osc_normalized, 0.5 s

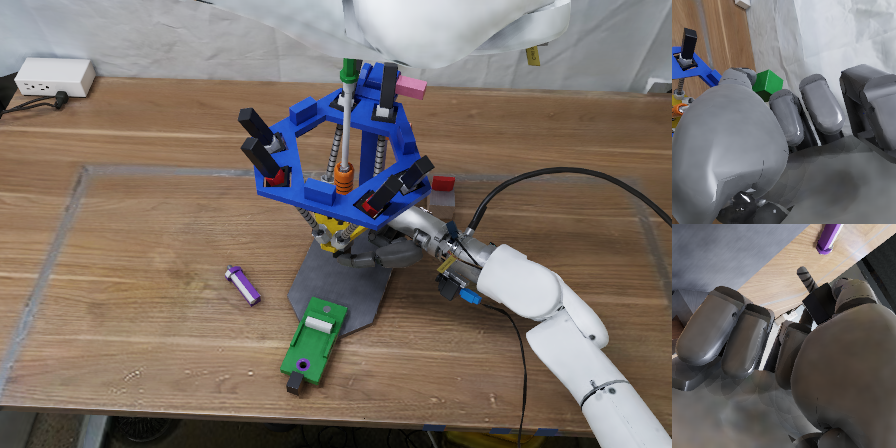R 531 24 110, -20 85 -49, -97 -23 -1, 27, tips -30 -149 234, -28 -187 237, -7 -141 131, 15 -145 126, 32 -144 124. L 514 21 523, 43 77 -48, 89 -46 6, 19, tips -47 146 236, -46 174 236, -18 134 146, 1 139 144, 16 150 121. Camera 2 10 853, 61 3 -79, 5 -100 1

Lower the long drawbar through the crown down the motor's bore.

[0.000, 0.000, 0.000, 0.000, 0.000, 0.000, 1.00, 0.000, 0.000, 0.000, 0.000, 0.000, 0.000, 0.000, 0.000, 0.000, 0.000, 0.000, 0.000, 0.000, 0.000, 0.000, 0.002, 0.003, -0.088, 0.000, 0.000, 0.000, 1.00, 0.000, 0.000, 0.000, 0.000, 0.000, 0.000, 0.000, 0.000, 0.000, 0.000, 0.000, 0.000, 0.000, 0.000, 0.000]
